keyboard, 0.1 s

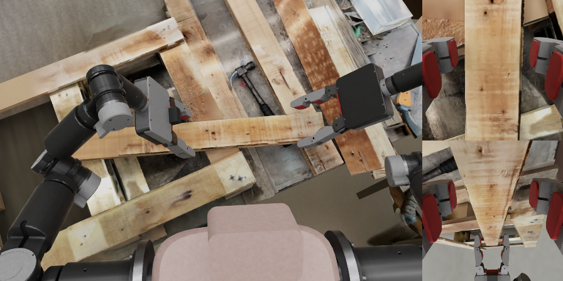R 252 1064 395, -64 76 -7, 7 -3 -100, 106. L -80 1076 367, 35 94 3, 6 1 -100, 105. Camera 1213, -1 95 31, 100 1 0

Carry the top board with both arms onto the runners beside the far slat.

R> f2 s2
